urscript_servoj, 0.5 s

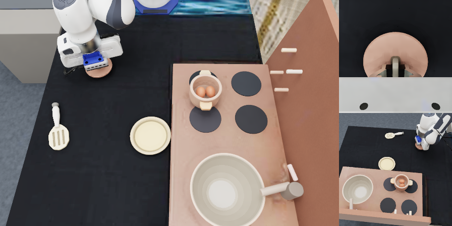R joints -21 21 -3 -147 7 167 -2, 391 -186 36, -2 1 -100, -28 96 2, 8. Camera 946 94 737, -46 -2 -89, -1 100 -2
servoj([-0.3620, 0.3582, -0.0591, -2.5716, 0.1164, 2.9086, -0.0323])
rq_move(231)

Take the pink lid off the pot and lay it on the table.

servoj([-0.3656, 0.3947, -0.0560, -2.5434, 0.1180, 2.9312, -0.0418])
rq_move(252)
